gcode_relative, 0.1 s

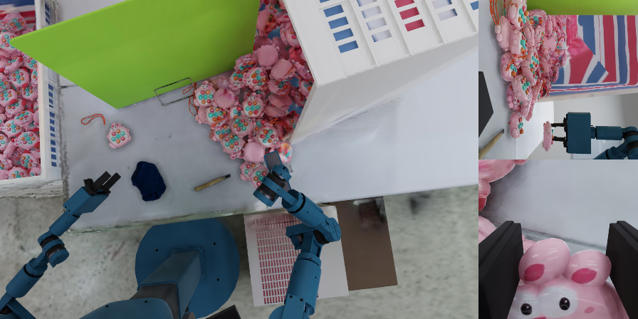R 399 -456 116, 5 -7 -100, -98 -22 -3, 40. L 451 118 170, 63 -78 1, -1 1 100, 71. Camera 343 -318 1206, 11 -1 -99, -11 -99 0

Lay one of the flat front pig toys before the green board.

T1 G91 G1 X11.4 Y23.1 Z3.3 A0.4 B-0.8 C5.7 S0.0
T2 G91 G1 X0.0 Y0.0 Z0.0 A0.0 B0.0 C0.0 S72.0
